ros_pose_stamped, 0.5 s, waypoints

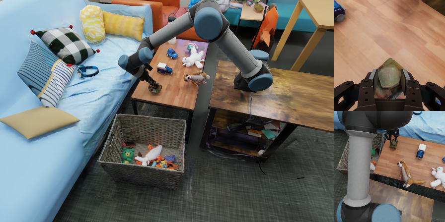R 587 133 86, -48 -40 -78, -70 71 7, 34. Camera 246 1010 880, 18 -63 -76, -96 -28 0
pose: {position: {x: 0.5875, y: 0.1332, z: 0.0858}, orientation: {x: 0.370, y: -0.867, z: 0.096, w: 0.319}}
gripper: {position: 0.0342}

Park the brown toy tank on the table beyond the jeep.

pose: {position: {x: 0.5849, y: 0.1385, z: 0.0867}, orientation: {x: 0.371, y: -0.867, z: 0.097, w: 0.318}}
gripper: {position: 0.0000}
